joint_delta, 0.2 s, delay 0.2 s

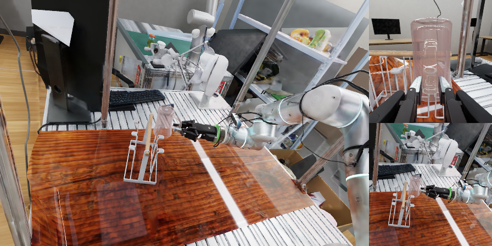R joints -28 -62 -1 70 82 -10 -133, 690 46 168, 27 96 0, 96 -27 0, 24. Camera 48 438 734, 68 -46 -57, -36 -89 28

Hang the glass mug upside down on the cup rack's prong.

R503467496481502502486477
